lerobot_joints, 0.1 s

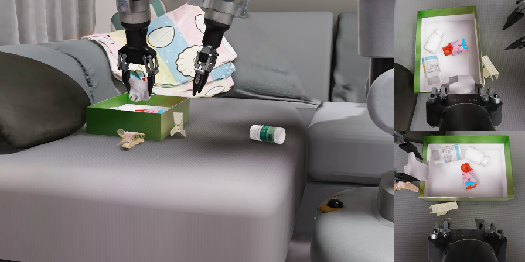R joints -134 -63 85 102 161 -10 54, 498 -73 114, 28 2 -96, 3 -100 -1, 54. L joints -51 -80 119 -63 -78 8 42, 617 40 122, 9 -31 -95, -99 3 -11, 56. Camera 105 1296 297, 27 -94 -20, -96 -28 0
{"right_j1.pos": -133.5, "right_j2.pos": -63.0, "right_j3.pos": 84.7, "right_j4.pos": 102.1, "right_j5.pos": 161.0, "right_j6.pos": -9.6, "right_j7.pos": 54.2, "right_grip.pos": 52, "left_j1.pos": -50.7, "left_j2.pos": -80.3, "left_j3.pos": 118.6, "left_j4.pos": -63.2, "left_j5.pos": -77.9, "left_j6.pos": 8.2, "left_j7.pos": 41.9, "left_grip.pos": 54}

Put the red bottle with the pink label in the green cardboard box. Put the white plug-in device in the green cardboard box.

{"right_j1.pos": -134.7, "right_j2.pos": -63.5, "right_j3.pos": 86.5, "right_j4.pos": 106.8, "right_j5.pos": 164.4, "right_j6.pos": -3.1, "right_j7.pos": 57.8, "right_grip.pos": 57, "left_j1.pos": -45.4, "left_j2.pos": -81.6, "left_j3.pos": 112.4, "left_j4.pos": -56.8, "left_j5.pos": -71.0, "left_j6.pos": 7.1, "left_j7.pos": 44.6, "left_grip.pos": 15}
